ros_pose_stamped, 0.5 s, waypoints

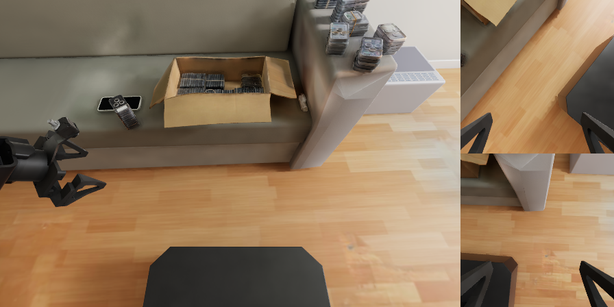R 451 -454 371, 49 4 -87, 8 -100 0, 99. L 417 333 235, 34 -40 -85, -76 -65 -1, 99. Base. Camera 216 24 644, 51 0 -86, 0 -100 0
right_pose: {position: {x: 0.4509, y: -0.4544, z: 0.3706}, orientation: {x: -0.967, y: -0.039, z: -0.252, w: 0.011}}
right_gripper: {position: 0.0994}
left_pose: {position: {x: 0.4167, y: 0.3325, z: 0.2348}, orientation: {x: 0.872, y: -0.405, z: 0.250, w: 0.112}}
left_gripper: {position: 0.0993}
base: {forward: 0.0000, left: 0.0000, turn_left: 0.000}

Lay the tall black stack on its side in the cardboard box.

right_pose: {position: {x: 0.4510, y: -0.4547, z: 0.3707}, orientation: {x: -0.967, y: -0.039, z: -0.253, w: 0.011}}
left_pose: {position: {x: 0.4167, y: 0.3326, z: 0.2348}, orientation: {x: 0.873, y: -0.405, z: 0.249, w: 0.112}}
base: {forward: 0.0230, left: 0.0091, turn_left: -0.005}
